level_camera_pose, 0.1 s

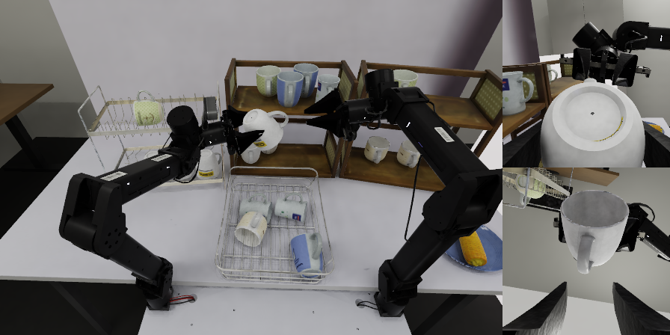R 147 339 599, -99 14 2, 1 20 -98, 38. L 14 361 596, 98 -17 14, 16 9 -98, 72. Camera 704, 0 65 76, 100 0 0
R537585400401514502501520402038 L504590399598483514516509402072

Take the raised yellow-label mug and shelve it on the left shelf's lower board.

R537584399401513501502519402038 L504590399597483514516510402032
